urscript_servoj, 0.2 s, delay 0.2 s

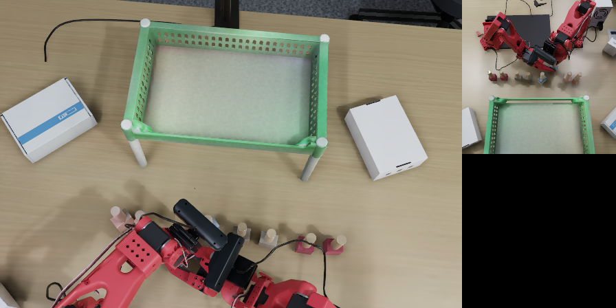R joints -65 34 37 -51 94, 128 94 23, 40 85 -34, 91 -41 4, 20. L joints 37 -19 28 78 -48, 130 86 69, 5 -2 -100, -4 100 -3, 13. Camera 4 7 831, 36 1 -93, 6 -100 2
servoj([-1.1416, 0.5906, 0.6423, -0.8963, 1.6461]) # right
rq_move(211) # right
servoj([0.6539, -0.3278, 0.4832, 1.3603, -0.8354]) # left
rq_move(226) # left

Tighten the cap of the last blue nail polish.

rq_move(255) # right
servoj([0.6499, -0.3191, 0.4751, 1.3664, -1.1569]) # left
rq_move(255) # left
